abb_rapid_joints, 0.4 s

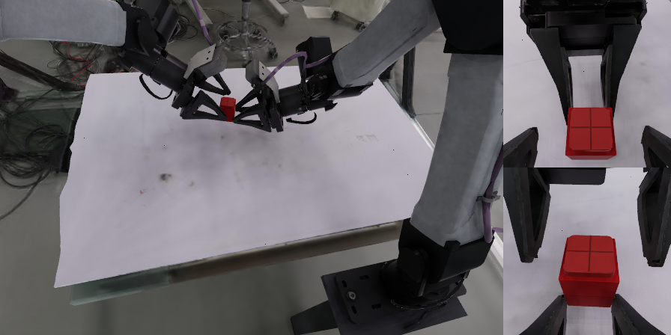R joints 5 121 55 9 -60 -52, 385 -131 51, 20 88 -42, 97 -23 -1, 30. L joints -31 146 117 -37 56 62, 396 -95 76, -25 -82 -52, -96 28 2, 72. Camera -23 -23 460, 53 -21 -82, -21 -97 11
T_ROB_R: MoveAbsJ [4.7,120.9,55.4,8.8,-60.0,-52.2], vmax, fine, tool0;
T_ROB_R: g_MoveTo 29.9;
T_ROB_L: MoveAbsJ [-31.5,146.4,116.7,-37.4,56.1,61.9], vmax, fine, tool0;
T_ROB_L: g_MoveTo 72.2;

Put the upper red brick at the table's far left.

T_ROB_R: MoveAbsJ [4.7,120.9,55.4,8.8,-59.9,-52.2], vmax, fine, tool0;
T_ROB_R: g_MoveTo 0.0;
T_ROB_L: MoveAbsJ [-31.5,147.0,118.0,-38.8,56.3,62.7], vmax, fine, tool0;
T_ROB_L: g_MoveTo 29.8;
